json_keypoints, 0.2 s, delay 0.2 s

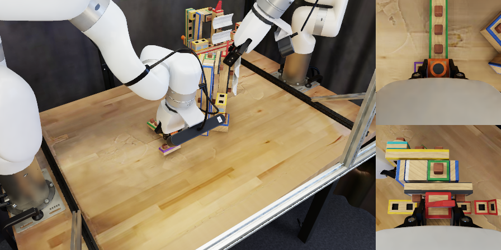R -56 -99 256, 35 37 -86, 72 -70 -1, 31. L -60 119 58, 28 0 -96, 0 -100 0, 31. Camera -679 499 700, 63 -45 -64, -58 -82 0
{"right": {"points": [-97.7, -143.5, 359.2, -74.2, -81.5, 256.0, -37.5, -117.2, 255.6]}, "left": {"points": [-93.4, 118.8, 173.4, -60.4, 93.1, 58.0, -60.4, 144.3, 58.0]}}

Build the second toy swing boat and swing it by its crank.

{"right": {"points": [-97.8, -143.5, 359.3, -63.0, -92.6, 255.9, -48.7, -106.5, 255.8]}, "left": {"points": [-93.1, 119.1, 168.4, -60.2, 86.2, 53.0, -60.1, 152.0, 53.0]}}
